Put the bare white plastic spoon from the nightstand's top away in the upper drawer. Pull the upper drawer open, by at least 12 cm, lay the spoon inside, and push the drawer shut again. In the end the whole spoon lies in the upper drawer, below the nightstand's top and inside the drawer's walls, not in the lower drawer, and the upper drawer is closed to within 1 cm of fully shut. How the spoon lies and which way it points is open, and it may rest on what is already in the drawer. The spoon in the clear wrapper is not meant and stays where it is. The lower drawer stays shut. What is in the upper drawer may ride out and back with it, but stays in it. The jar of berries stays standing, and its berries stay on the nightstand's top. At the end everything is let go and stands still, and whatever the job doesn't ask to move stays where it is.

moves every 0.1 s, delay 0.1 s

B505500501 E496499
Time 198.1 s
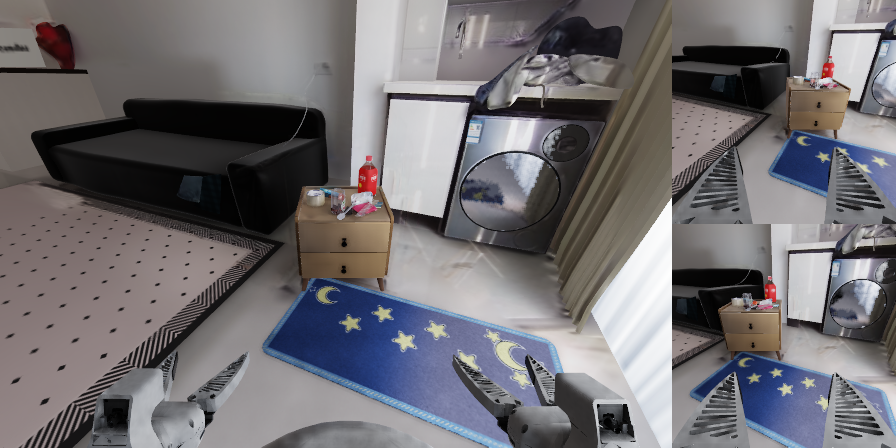C530 R570614326499538593600500501119e552562165 L444614327501536593600499499119e439561165 E500530

B510500500
B514500500
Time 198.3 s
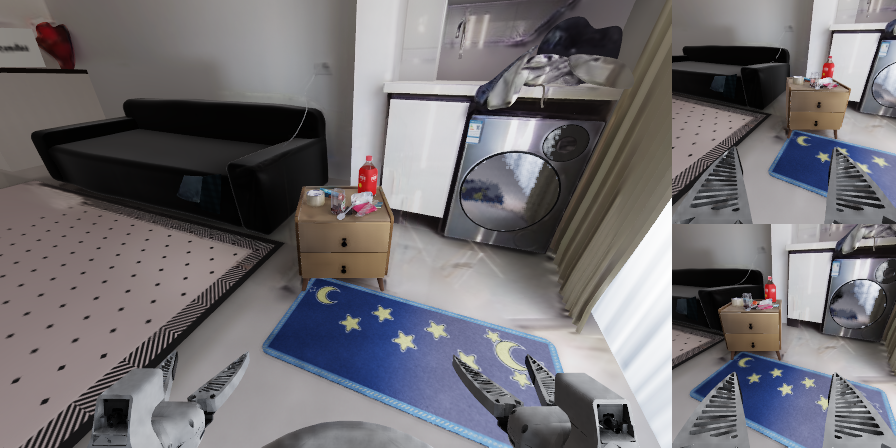C530 R570614326499538593600500501119e552562166 L444614328501536593600499499119e439561165 E500530

B518500501
B520500500
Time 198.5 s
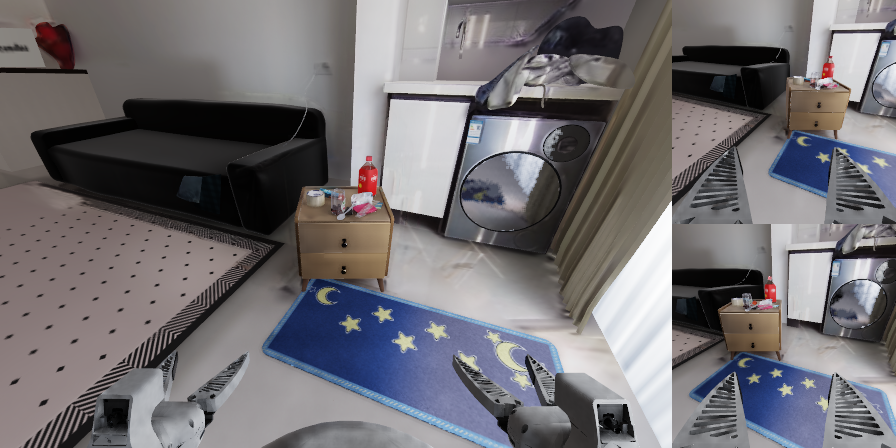C530 R570614327499538593600500501119e552562166 L444614328501536593600499499119e440561166 E500530

B521501500
B521501501
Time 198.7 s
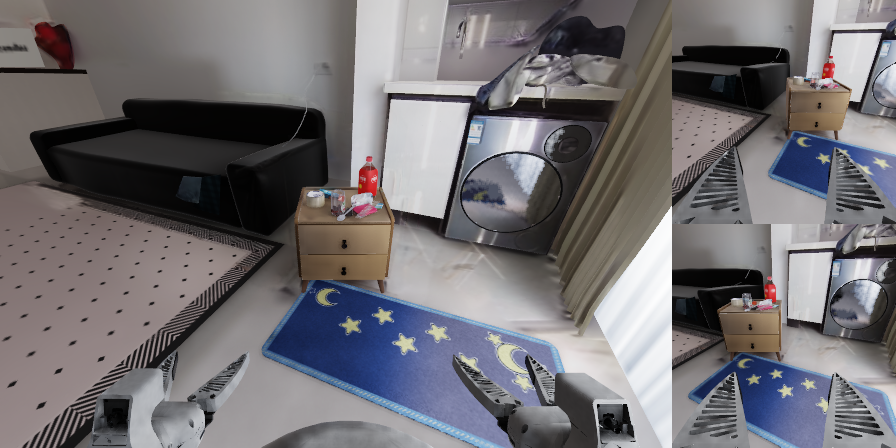C530 R569612332499538593600500501119e550560171 L442612334501536593600499499119e438558171 E500530

B521501501
B521501500
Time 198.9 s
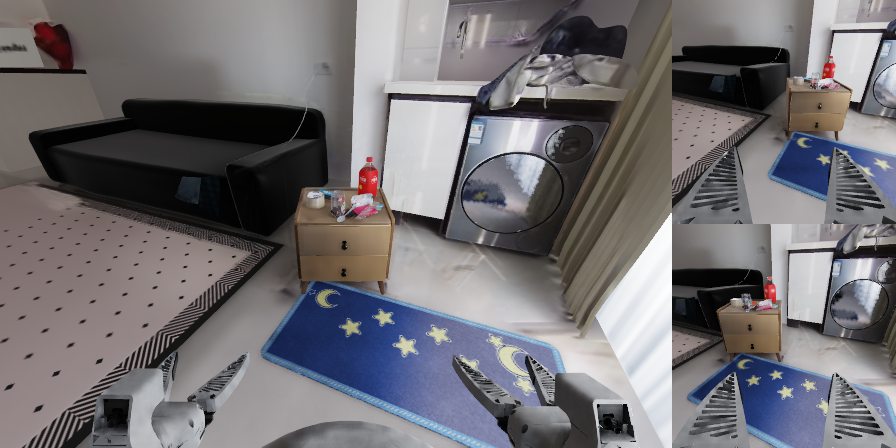C530 R569619328500538593600500500119e549567167 L442619330502536593600499498119e437565168 E500530

B521501500
B521501500
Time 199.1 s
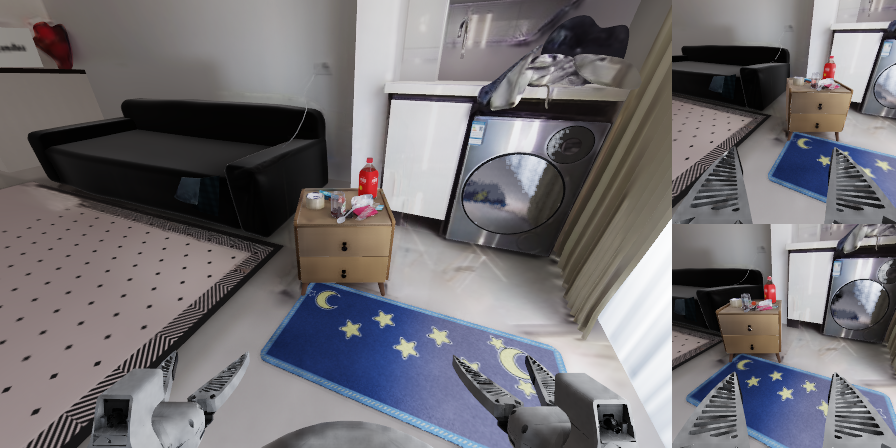C530 R570613328499538593600500501119e551561167 L444613330501536593600499499119e439559167 E500530

B521501500
B521501500
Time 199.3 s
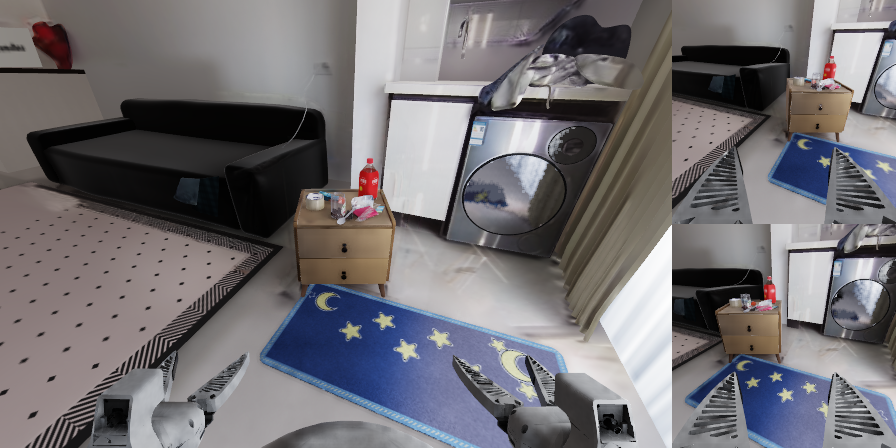C530 R569614326499538593600500501119e551562166 L443614328501536593600499499119e438560166 E500530

B521501500
B522501500
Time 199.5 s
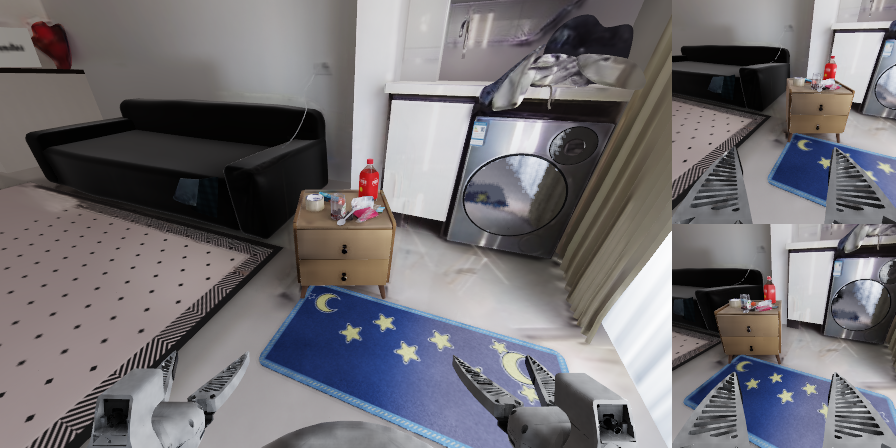C530 R571613329500538593600500501119e552561169 L445613331502536593600499499119e439559169 E500530

B522501501
B522501500
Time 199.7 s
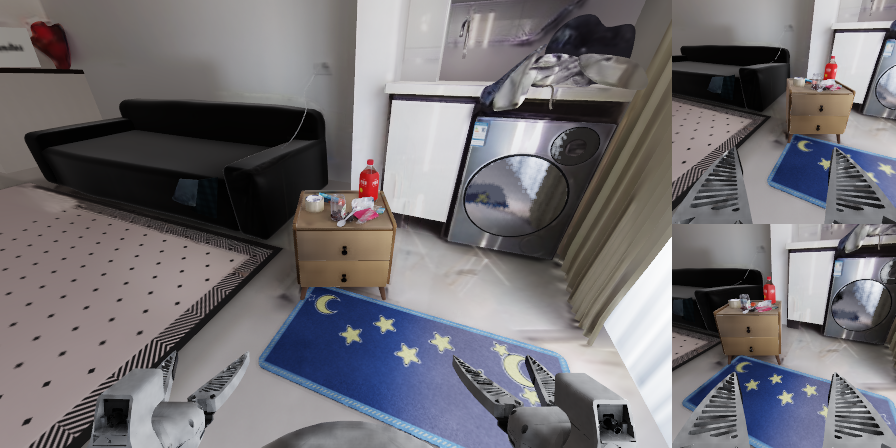C530 R570611328500538593600500500119e551559168 L444611331502536593600499499119e439557168 E500530

B521501500
B521502500
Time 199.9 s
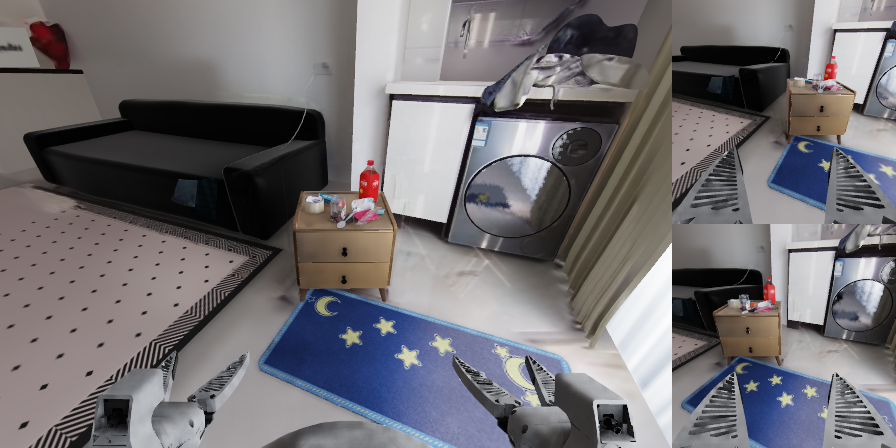C530 R566616325500538593600500501119e547563164 L440616327502536593600499499119e435562165 E500530

B521502500
B521502501
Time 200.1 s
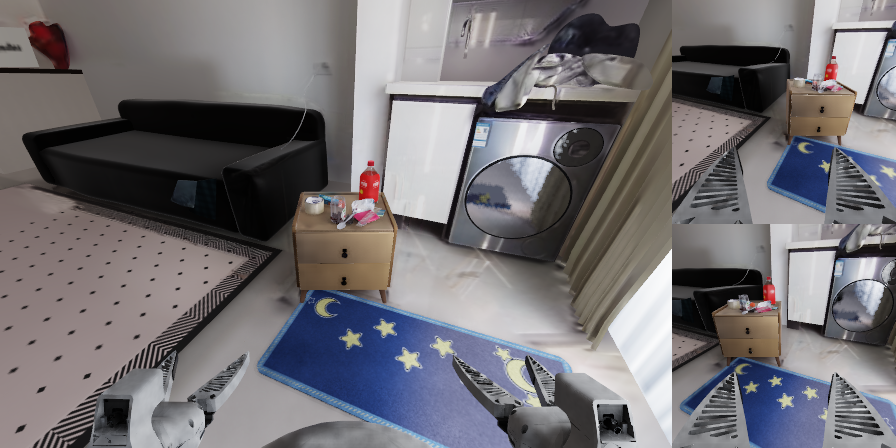C530 R569614328499538593600500501119e551562168 L443614330501536593600499499119e438561167 E500530

B521502500
B521501500
